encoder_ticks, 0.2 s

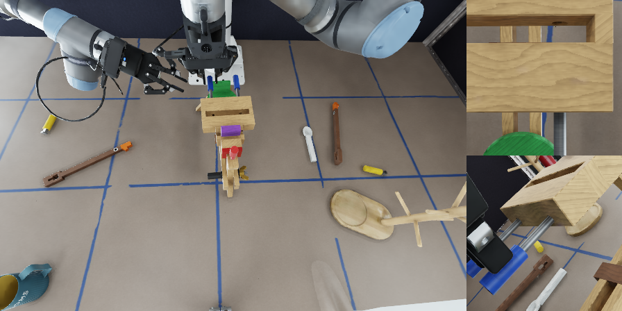R joints 28 -78 102 -4 100 61, 377 -99 265, 25 89 -38, 61 -45 -66, 27. L joints -36 -155 -98 -55 -119 -65, 409 -13 319, -10 1 -99, 5 -100 -1, 28. Camera 807 5 703, -41 7 -91, 6 100 5
2371,1164,3213,2003,3190,2736,27,1640,283,929,1427,695,1304,28

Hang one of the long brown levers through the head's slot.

2371,1164,3213,2003,3190,2736,27,1627,260,923,1460,686,1317,27
